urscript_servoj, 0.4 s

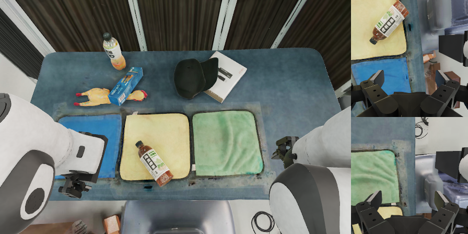R joints 1 -40 -1 -154 1 112 45, 323 -246 298, -5 2 -100, -100 1 5, 85. L joints -3 -39 0 -155 -1 114 48, 328 229 292, -3 -1 -100, -100 9 3, 85. Camera 241 -10 832, 40 4 -91, 3 -100 -3
servoj([0.0141, -0.6921, -0.0135, -2.6860, 0.0143, 1.9507, 0.7910]) # right
rq_move(0) # right
servoj([-0.0531, -0.6821, -0.0021, -2.7002, -0.0151, 1.9931, 0.8318]) # left
rq_move(0) # left

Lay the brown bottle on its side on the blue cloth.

servoj([-0.1697, -0.5163, -0.0330, -2.6871, -0.0280, 2.1427, 0.9372]) # left
